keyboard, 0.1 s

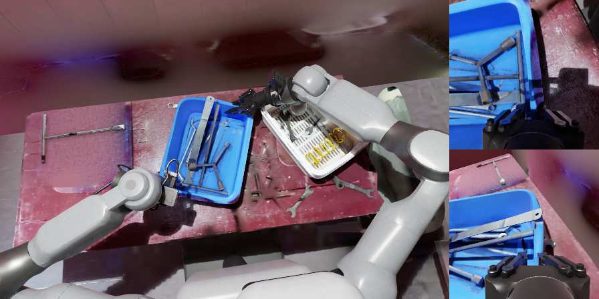R 9 913 409, -76 64 0, 16 18 97, 17. L -145 922 134, 20 97 15, -28 20 -94, 20. Camera 972, 0 96 28, 100 0 0

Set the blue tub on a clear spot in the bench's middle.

R> d1 r4 s1 z29 L> r5 s1 z26
